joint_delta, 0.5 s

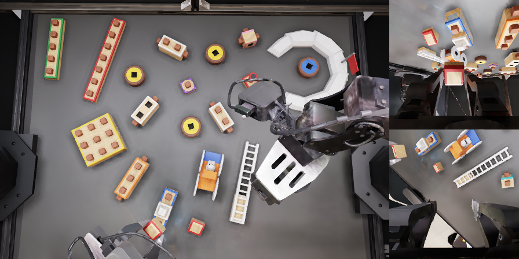R joints -10 -8 14 19 75 37, -12 -120 238, -30 25 -92, 58 -72 -38, 50. L joints -38 8 27 57 61 -116, -110 80 130, 49 -57 -66, 73 69 -5, 30. Camera 3 0 712, 14 0 -99, 0 -100 0

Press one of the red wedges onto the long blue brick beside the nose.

R500500500500500500501 L512638335364668429470
